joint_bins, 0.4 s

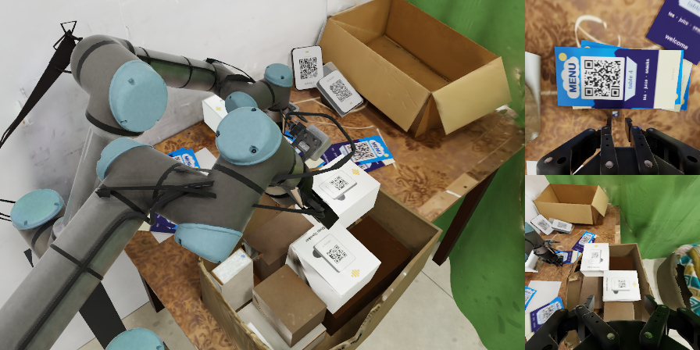R joints -71 -55 -111 -77 83 -164, 379 -269 431, 47 2 -88, 2 -100 -1, 88. L joints -86 -123 -93 -59 90 -180, 630 135 31, -9 0 -100, 8 -100 0, 26. Camera -18 -615 1126, 41 50 -76, 77 -63 0

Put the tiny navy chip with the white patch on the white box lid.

128 128 128 128 128 128 255 128 129 122 140 128 129 76
